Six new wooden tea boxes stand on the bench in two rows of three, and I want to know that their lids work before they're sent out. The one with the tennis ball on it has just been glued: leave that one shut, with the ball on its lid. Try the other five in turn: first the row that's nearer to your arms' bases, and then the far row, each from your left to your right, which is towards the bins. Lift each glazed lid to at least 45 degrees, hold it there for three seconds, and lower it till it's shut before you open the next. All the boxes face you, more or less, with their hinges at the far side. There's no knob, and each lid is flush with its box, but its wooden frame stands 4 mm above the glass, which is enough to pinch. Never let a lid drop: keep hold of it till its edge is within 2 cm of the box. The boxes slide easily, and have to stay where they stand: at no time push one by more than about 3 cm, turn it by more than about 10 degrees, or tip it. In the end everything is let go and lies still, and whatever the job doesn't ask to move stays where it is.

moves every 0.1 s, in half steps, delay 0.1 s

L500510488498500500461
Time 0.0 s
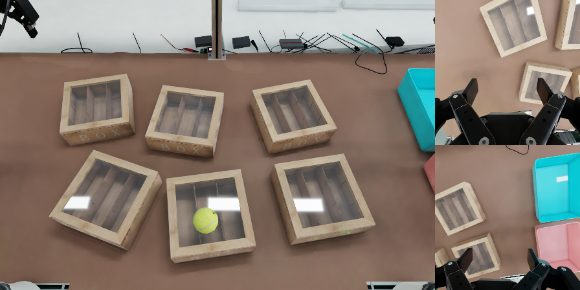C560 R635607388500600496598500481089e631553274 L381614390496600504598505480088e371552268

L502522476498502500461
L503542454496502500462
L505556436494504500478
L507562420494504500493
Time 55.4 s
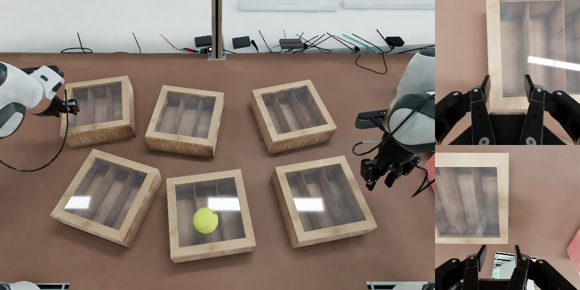C560 R606676319505595469599500516050e631550242 L378690393495591541599499514054e370557283

L588452485494510502500
L558468489494508502500
L560476491494506502500
L566478495494506502500
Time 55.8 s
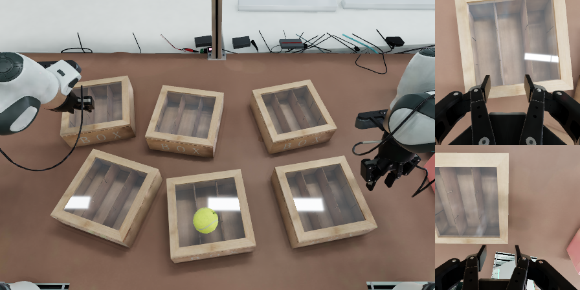C560 R606676319505595469599500516050e631550242 L391686391497592540600500507054e373555279

L580476495494508500500
L564478497496504500500
L568482497496504500500
L570486497494504500500
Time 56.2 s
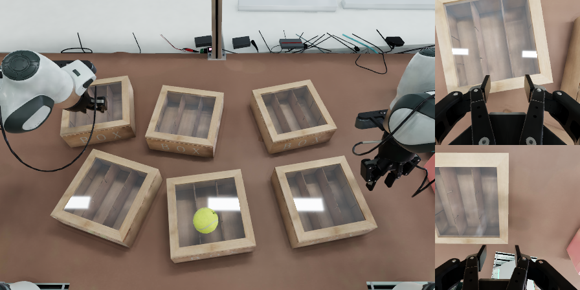C560 R606676319505595469599500516050e631550242 L402685390499592539600500502054e375555278

L582490499494506500500
L566490501494502500500
L572498503494502500500
L578506505494504500500
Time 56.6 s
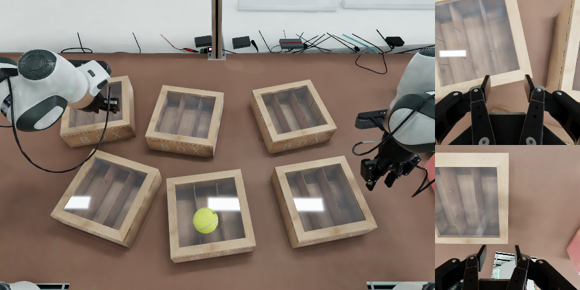C560 R606676319505595469599500516050e631550242 L413684388501592539600501497054e377556278

L590512507494506500500
L570512509494504500500
L572518509494504500500
L574520511494504502500
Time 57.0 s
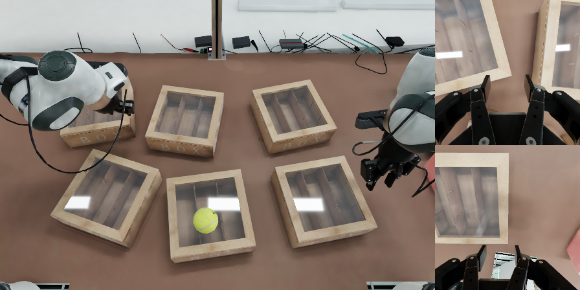C560 R606676319505595469599500516050e631550242 L425686387503593538600500492054e380557281

L582524509494506502500
L568518511494504502500
L560524511496504502500
L546526513496504502500
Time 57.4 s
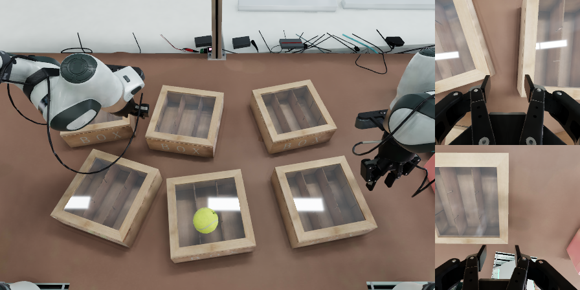C560 R606676319505595469599500516050e631550242 L436689387505593536599499488054e383559285

L540528513
L536526515498502502500
L534520515
L530516514498502502500
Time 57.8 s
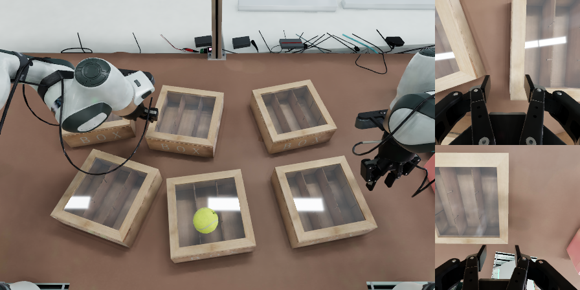C560 R606676319505595469599500516050e631550242 L441693386505594534599500485054e386562288

L522508516
L514508516
L510510514
L510514512
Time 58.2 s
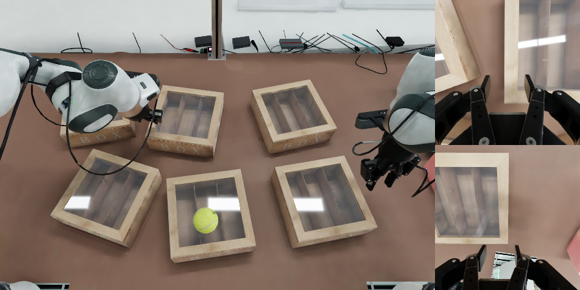C560 R606676319505595469599500516050e631550242 L443695387506594534599500484054e387563290

L510516512500502502500
L510512514
L510508516
L508502516
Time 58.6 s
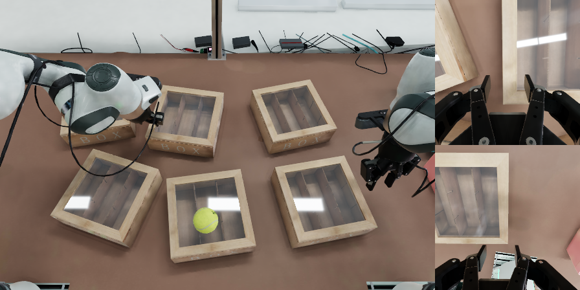C560 R606676319505595469599500516050e631550242 L443698386505594533599500483054e388564291

L506498516
L504496516
L504496516
L504498514
